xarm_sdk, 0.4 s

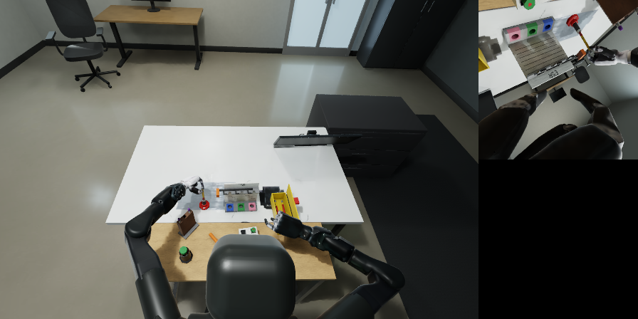R 405 -99 252, 70 58 -42, -35 79 50, 29, tips 5 97 177, 6 145 193, -8 97 125, -27 96 127, -46 98 126. L 607 219 154, -4 -70 -71, 100 -7 1, 9, tips 36 104 155, 39 139 164, 38 104 106, 57 107 99, 74 111 95. Camera -47 37 1144, 66 0 -75, 3 -100 3
right.set_servo_cartesian([405.2, -99.4, 252.0, 130.2, 49.1, 162.3])
right.set_gripper_position(262)
right.move_thumb(4.9, 96.7, 176.6)
right.move_index(5.8, 144.9, 192.7)
right.move_middle(-7.5, 96.7, 125.4)
right.move_ring(-27.0, 96.2, 126.8)
right.move_little(-46.2, 98.4, 125.6)
left.set_servo_cartesian([607.3, 219.2, 154.0, 179.2, 44.9, 85.6])
left.set_gripper_position(81)
left.move_thumb(36.3, 103.8, 155.1)
left.move_index(38.8, 139.4, 163.7)
left.move_middle(38.5, 104.0, 105.5)
left.move_ring(57.4, 106.6, 99.3)
left.move_little(73.6, 110.8, 94.7)

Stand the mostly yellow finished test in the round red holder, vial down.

right.set_servo_cartesian([405.4, -99.5, 251.7, 130.3, 49.2, 162.3])
right.set_gripper_position(313)
right.move_thumb(5.0, 97.4, 176.4)
right.move_index(5.8, 144.8, 192.7)
left.set_servo_cartesian([607.4, 219.2, 154.0, 179.0, 44.9, 84.9])
left.set_gripper_position(311)
left.move_thumb(36.6, 97.9, 156.7)
left.move_index(39.5, 148.9, 166.5)
